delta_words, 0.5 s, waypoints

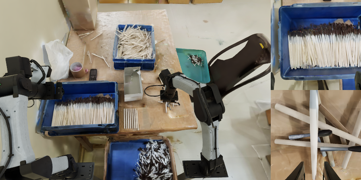R 203 904 499, 1 100 0, 100 -1 -4, 24. L -358 596 376, -1 88 48, 100 -1 4, 98. Camera 950, 1 84 55, 100 -1 0

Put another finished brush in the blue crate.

R down 18 near 4 tipnear 1 cw 1 tipleft 1 open 1 L right 0
